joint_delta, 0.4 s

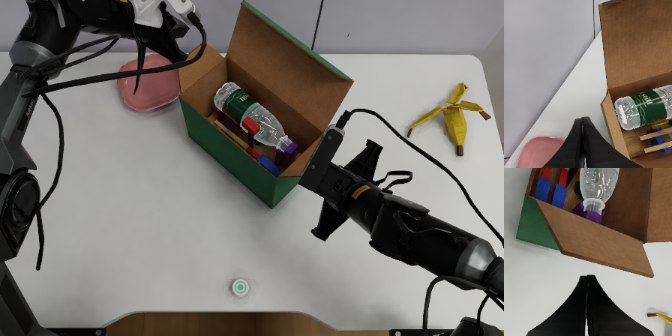R joints 45 74 -37 -44 26 15, 271 -130 170, 60 21 -77, 75 -50 44, 0. L joints -11 115 -107 -29 54 53, 503 113 251, 45 -51 -73, -79 -61 -6, 0. Camera -5 2 856, 39 -1 -92, 0 -100 1

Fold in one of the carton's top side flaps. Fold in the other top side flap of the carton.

R501500500500500500500 L513535528476501544500
